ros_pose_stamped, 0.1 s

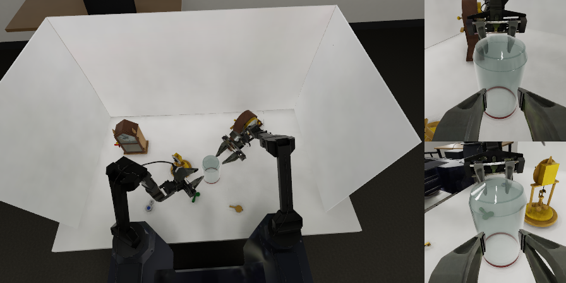R 348 -80 114, -53 80 -26, 84 55 -2, 40. L 274 27 118, 53 -80 -29, -83 -56 0, 38. Camera -163 -31 1092, 53 -1 -85, -6 -100 -2
right_pose: {position: {x: 0.3476, y: -0.0799, z: 0.1141}, orientation: {x: -0.381, y: -0.696, z: -0.283, w: 0.539}}
right_gripper: {position: 0.0405}
left_pose: {position: {x: 0.2739, y: 0.0275, z: 0.1177}, orientation: {x: 0.708, y: -0.379, z: 0.526, w: 0.280}}
left_gripper: {position: 0.0381}

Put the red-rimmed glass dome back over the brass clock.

right_pose: {position: {x: 0.3475, y: -0.0799, z: 0.1138}, orientation: {x: -0.381, y: -0.696, z: -0.282, w: 0.539}}
right_gripper: {position: 0.0396}
left_pose: {position: {x: 0.2759, y: 0.0256, z: 0.1134}, orientation: {x: 0.705, y: -0.378, z: 0.527, w: 0.287}}
left_gripper: {position: 0.0387}
